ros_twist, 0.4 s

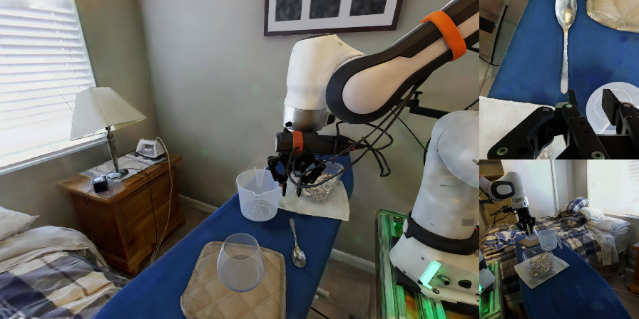R 328 88 123, 5 -3 -100, 92 38 3, 33. Camera 212 596 438, 42 -81 -41, -89 -46 0

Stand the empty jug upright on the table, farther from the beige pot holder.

twist: {linear: {x: 0.082, y: -0.103, z: 0.011}, angular: {x: 0.03, y: -0.05, z: 0.00}}
gripper: {position: 0.034}
